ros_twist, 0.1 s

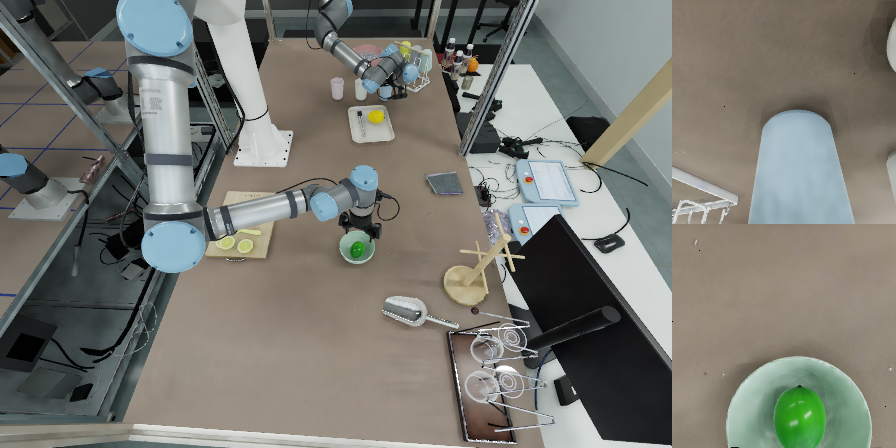R 480 -592 119, 0 0 -100, 93 -36 0, 88. L 628 448 92, -27 75 -60, -94 -34 0, 88. Camera 448 -1142 1009, -5 56 -83, 100 5 -3

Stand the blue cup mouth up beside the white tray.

right_twist: {linear: {x: 0.000, y: 0.000, z: 0.000}, angular: {x: 0.00, y: 0.00, z: 0.00}}
right_gripper: {position: 0.088}
left_twist: {linear: {x: 0.001, y: -0.007, z: 0.062}, angular: {x: -0.70, y: -0.22, z: -0.02}}
left_gripper: {position: 0.088}
